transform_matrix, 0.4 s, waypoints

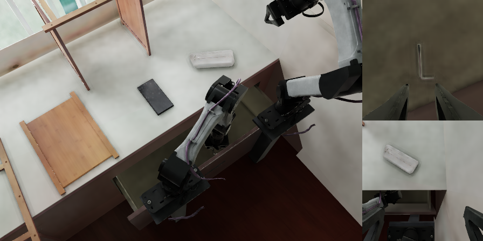R 188 -289 318, 46 -2 -89, 0 -100 2, 90. L 115 -59 -298, -1 -1 -100, -53 -85 2, 29. Camera -205 355 1013, 35 -25 -90, -58 -81 0
right matrix: 0.889 0.002 0.457 0.188 0.010 -1.000 -0.015 -0.289 0.457 0.018 -0.889 0.318; gripper: 0.090
left matrix: 0.847 -0.531 -0.012 0.115 -0.532 -0.847 -0.011 -0.059 -0.004 0.016 -1.000 -0.298; gripper: 0.029

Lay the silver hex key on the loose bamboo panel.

left matrix: 0.856 -0.518 0.007 0.118 -0.517 -0.856 -0.008 -0.056 0.010 0.003 -1.000 -0.298; gripper: 0.028
